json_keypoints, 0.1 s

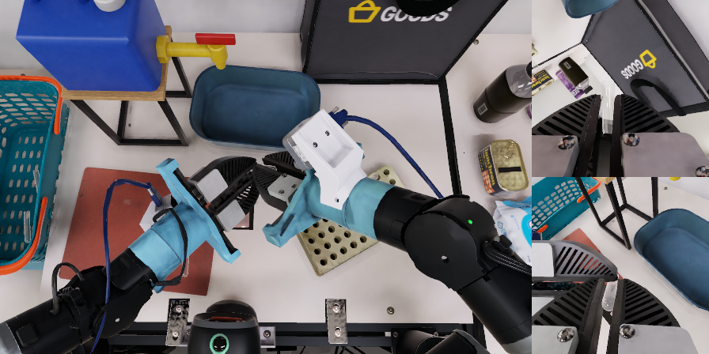R 260 -26 375, 43 67 -60, 72 -66 -23, 9. L 265 -1 351, 72 -66 -24, 63 45 63, 9. Camera 112 -23 849, 28 0 -96, 0 -100 0
{"right": {"points": [208.4, -107.0, 447.9, 249.0, -16.6, 378.7, 270.2, -35.9, 372.0]}, "left": {"points": [178.9, 77.5, 380.0, 274.0, 5.3, 360.7, 255.7, -7.9, 342.2]}}

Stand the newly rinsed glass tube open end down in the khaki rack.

{"right": {"points": [207.8, -107.3, 446.0, 250.4, -20.1, 374.7, 264.8, -33.2, 370.1]}, "left": {"points": [179.3, 77.6, 379.8, 271.5, 3.4, 357.6, 258.9, -5.6, 344.9]}}
